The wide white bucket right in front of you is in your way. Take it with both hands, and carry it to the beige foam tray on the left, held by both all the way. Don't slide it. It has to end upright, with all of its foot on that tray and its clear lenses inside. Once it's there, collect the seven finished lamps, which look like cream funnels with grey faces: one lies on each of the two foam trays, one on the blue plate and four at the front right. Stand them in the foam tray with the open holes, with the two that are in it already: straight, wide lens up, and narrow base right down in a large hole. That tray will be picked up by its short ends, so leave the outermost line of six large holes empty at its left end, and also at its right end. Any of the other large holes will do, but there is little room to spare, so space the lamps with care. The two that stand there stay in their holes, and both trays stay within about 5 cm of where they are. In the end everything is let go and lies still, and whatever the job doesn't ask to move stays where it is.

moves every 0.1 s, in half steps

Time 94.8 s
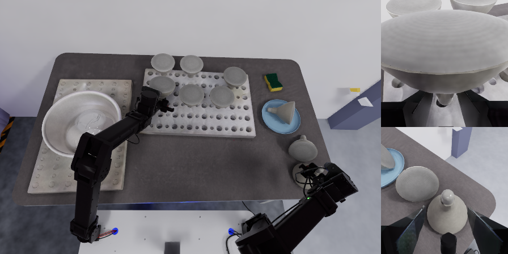C564 R640696297553566554570503428060 L482714392529552580594499466034

R506496500 L497504505
R503496500 L497502505
R503496500 L495504504
R503496500 L495504504
L497504503
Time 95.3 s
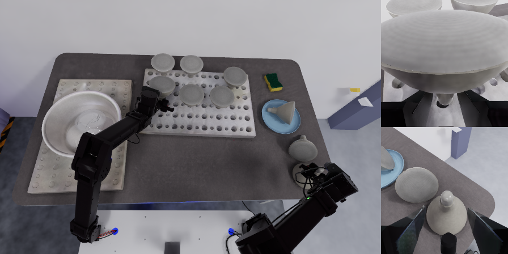C564 R640696297553565554569503428060 L482714392529552580594499466034

L497504503
hold
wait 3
R509510508499502498494 L499510498500500503490
R517522517499500498494 L496520498
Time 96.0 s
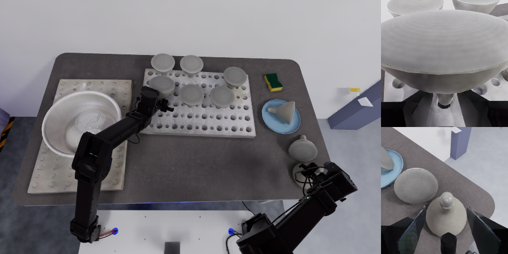C564 R641697298554565554570501428057 L482715393529552580594500467034

R530536525499500498485 L496524498
R536540532500502497488 L496526498
R532532528500502497491 L497522500
R526520520 L500520500501502502490
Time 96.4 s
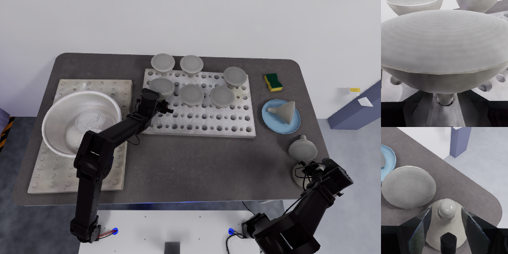C564 R647705303554566552570500428042 L481719393528552581594500467034

R515506511 L502516499507502499490
R507500505 L500512497511500498490
R503498503503502500460 L499510496520500493490
R501498502501502502460 L500508494529500491490
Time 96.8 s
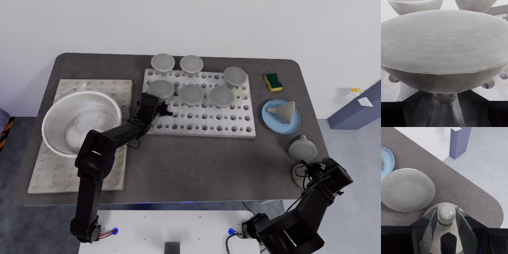C564 R648705304555565553570500428025 L481722392530543585594500467034

R500484500501502502474 L500506494526500490490
R500470500501500502477 L500500497520500493490
R501454502502500499477 L502494499513500497490
R504448502502500499477 L502496499
